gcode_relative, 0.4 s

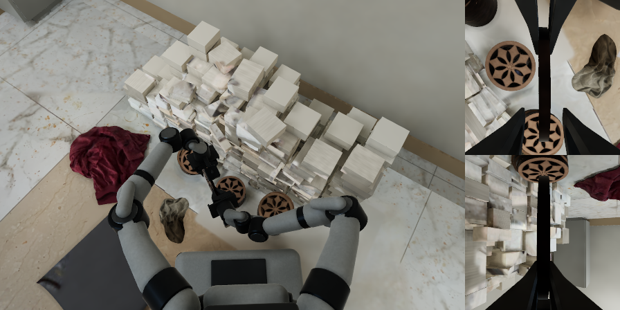R 390 83 291, 80 37 -47, -42 91 0, 9. L 454 112 320, -30 -11 -95, -42 91 3, 35. Camera 44 42 1382, 41 -2 -91, -2 -100 1

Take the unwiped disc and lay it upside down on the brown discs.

T1 G91 G1 X0.3 Y0.4 Z1.9 A0.5 B0.2 C-0.5 S0.0
T2 G91 G1 X-0.5 Y0.6 Z-3.0 A0.0 B0.3 C0.0 S0.0
